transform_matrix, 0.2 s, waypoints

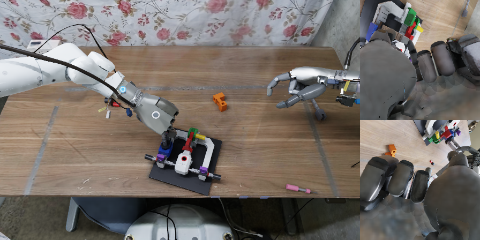R 493 -284 263, -32 66 -68, -95 -21 23, 43, tips -55 -127 240, -53 -180 241, -18 -133 140, 0 -134 138, 15 -145 126. L 461 39 169, 43 -28 -86, -37 -92 11, 26, tips -61 146 218, -61 180 218, -27 150 121, -12 153 121, 8 162 108. Camera 32 1 866, 55 -1 -84, -1 -100 0
right matrix: -0.010 -0.949 -0.315 0.493 -0.717 -0.213 0.664 -0.284 -0.697 0.233 -0.678 0.263; gripper: 0.043; thumb: -0.055 -0.127 0.240; index: -0.053 -0.180 0.241; middle: -0.018 -0.133 0.140; ring: 0.000 -0.134 0.138; little: 0.015 -0.145 0.126
left matrix: 0.820 -0.375 0.433 0.461 -0.275 -0.921 -0.276 0.039 0.502 0.107 -0.858 0.169; gripper: 0.026; thumb: -0.061 0.146 0.218; index: -0.061 0.180 0.218; middle: -0.027 0.150 0.121; ring: -0.012 0.153 0.121; little: 0.008 0.162 0.108

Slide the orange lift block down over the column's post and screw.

right matrix: -0.010 -0.949 -0.314 0.493 -0.717 -0.212 0.664 -0.284 -0.697 0.232 -0.679 0.263; gripper: 0.046
left matrix: 0.818 -0.376 0.435 0.462 -0.276 -0.921 -0.277 0.039 0.505 0.106 -0.857 0.171; gripper: 0.028; thumb: -0.061 0.147 0.218
